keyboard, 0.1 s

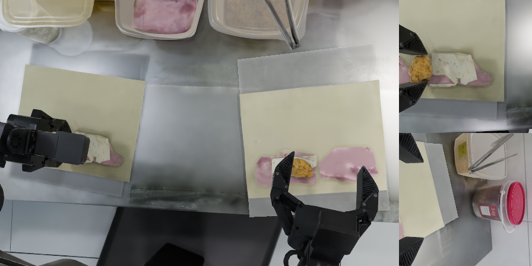R 111 729 6, 18 57 80, 98 0 -21, 103. L -386 835 31, 0 100 -1, -16 -1 -99, 42. Camera 878, -13 99 6, 99 13 0

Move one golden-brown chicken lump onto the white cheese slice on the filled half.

L> f5 s2 x2
